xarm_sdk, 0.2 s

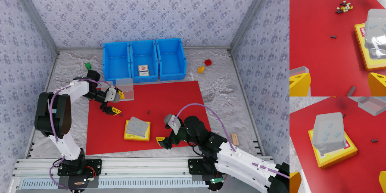R 145 -86 100, 37 79 -49, 88 -47 -9, 93. L 284 121 97, -10 -82 -56, -98 19 -10, 70. Camera -169 -5 950, 50 0 -86, -1 -100 -1
right.set_servo_cartesian([144.7, -86.4, 100.3, -169.7, -59.9, 53.0])
right.set_gripper_position(845)
left.set_servo_cartesian([283.9, 121.2, 96.8, -170.2, -55.5, -109.0])
left.set_gripper_position(637)

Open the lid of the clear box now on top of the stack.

right.set_servo_cartesian([149.3, -59.8, 112.8, -170.7, -65.2, 52.1])
right.set_gripper_position(849)
left.set_servo_cartesian([236.3, 116.6, 105.6, -168.6, -58.6, -117.9])
left.set_gripper_position(660)
